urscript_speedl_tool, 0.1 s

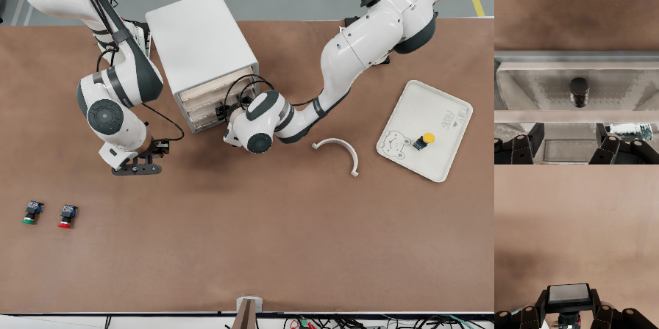R -320 860 345, -7 98 16, -100 -6 -6, 53. L -89 949 585, -30 59 75, -92 2 -39, 63. Camera 1045, -2 94 33, 100 3 0

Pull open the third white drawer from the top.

speedl(in_tool([0.000, 0.000, 0.000, 0.00, 0.00, 0.00]), a=5) # right
rq_move(217) # right
speedl(in_tool([0.040, -0.001, -0.042, -0.01, 0.12, 0.01]), a=5) # left
rq_move(76) # left
